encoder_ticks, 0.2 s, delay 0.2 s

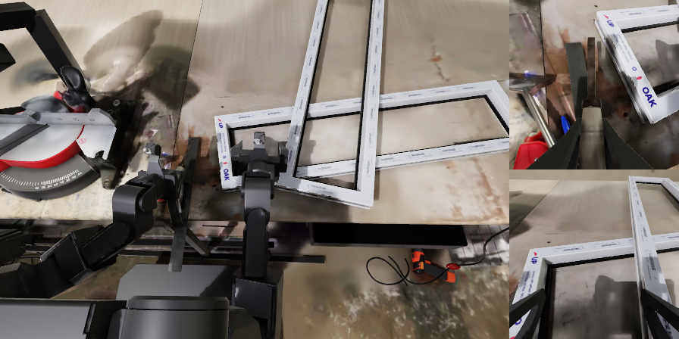R joints 0 13 -9 -115 -14 1 48, 441 -297 108, 93 -2 -37, -2 -100 1, 99. L joints 17 4 -59 110 -9 51 -82, 357 -75 92, 67 -28 -69, -20 -96 19, 22. Camera 58 -295 752, 43 2 -90, 2 -100 -1
2051,2198,1946,736,1884,2060,2595,99,2247,2094,1376,3300,1946,2632,1111,22

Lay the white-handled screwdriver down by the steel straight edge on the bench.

2051,2198,1946,736,1884,2060,2595,99,2417,2145,1218,3104,1989,2840,1103,19
